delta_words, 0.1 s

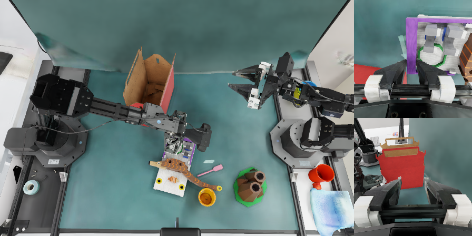R 181 633 426, -91 17 38, 38 0 92, 42. L -10 848 318, 4 98 21, -25 21 -94, 18. Camera 906, -1 91 42, 100 1 0

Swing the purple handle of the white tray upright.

R right 0 close 1 L left 2 up 22 near 6 tipaway 9 cw 1 tipright 3 close 18
